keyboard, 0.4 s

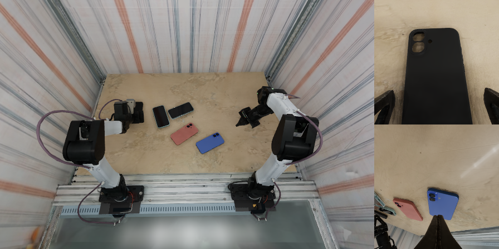R 259 751 427, -50 87 -2, 47 25 -85, 0. L -310 816 538, 1 68 73, 100 -2 0, 93. Camera 849, 0 87 50, 100 0 0

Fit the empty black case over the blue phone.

-
